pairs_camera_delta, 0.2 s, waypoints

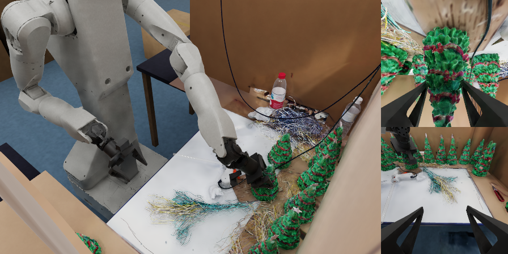R -201 163 1007, 75 65 -11, -57 57 -59, 90. L 284 186 998, 75 47 47, -2 -69 72, 68. Base. Camera 930, 0 -72 -70

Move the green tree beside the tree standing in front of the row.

R: grip=-1 | L: position x=-1 y=+0 z=+0 rotation rx=+0.0 ry=+0.0 rz=+0.1 grip=-7 | base forward=+0 left=+0 turn_left=+0.0
